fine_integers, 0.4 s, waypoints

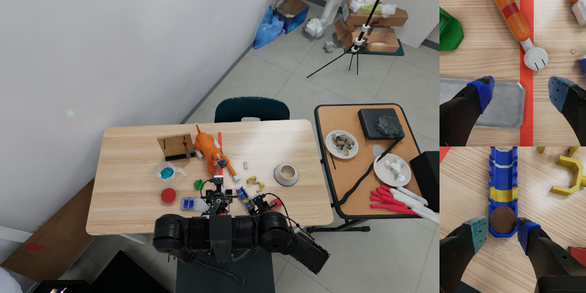R 184 -150 61, 59 32 -74, 48 -88 0, 27. L 247 8 68, 50 0 -86, 0 -100 1, 52. Camera -122 -6 1276, 46 1 -89, -2 -100 -1
18413,-14976,6105,-26884,-6916,-10414,2719,24672,830,6752,30282,46,8190,5224

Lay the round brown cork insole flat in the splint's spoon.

18298,-14698,4826,-26915,-6823,-10476,2184,24733,898,6801,30267,49,8247,5244
